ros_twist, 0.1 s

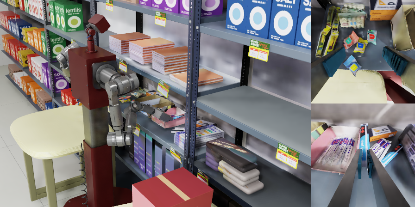R 421 -177 89, 85 10 -52, 10 -99 -4, 9. L 367 400 142, 56 1 -83, 5 -100 2, 74. Camera -848 -1966 1091, 50 78 -38, 84 -54 0

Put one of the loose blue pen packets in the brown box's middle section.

right_twist: {linear: {x: 0.092, y: 0.196, z: 0.327}, angular: {x: 0.40, y: -0.41, z: -0.41}}
right_gripper: {position: 0.003}
left_twist: {linear: {x: 0.000, y: 0.000, z: 0.000}, angular: {x: 0.00, y: 0.00, z: 0.00}}
left_gripper: {position: 0.074}
